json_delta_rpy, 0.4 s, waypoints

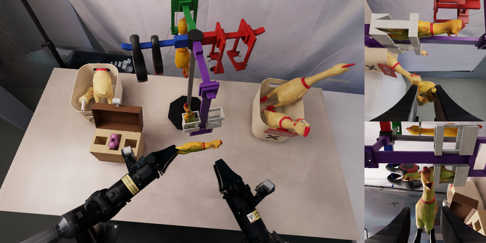R 212 -94 321, 86 50 0, 0 -2 -100, 31. L 244 41 317, 71 -70 -1, 2 0 100, 19. Camera 53 10 902, 44 2 -90, 9 -100 2

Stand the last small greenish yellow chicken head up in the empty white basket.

{"right": {"position": {"x": -0.1, "y": -0.1, "z": 0.2}, "rotation": {"roll": -0.1, "pitch": -0.1, "yaw": 0.0}}, "left": {"position": {"x": 1.0, "y": -2.5, "z": 6.8}, "rotation": {"roll": -0.5, "pitch": -0.7, "yaw": -0.1}, "grip": 0.00}}
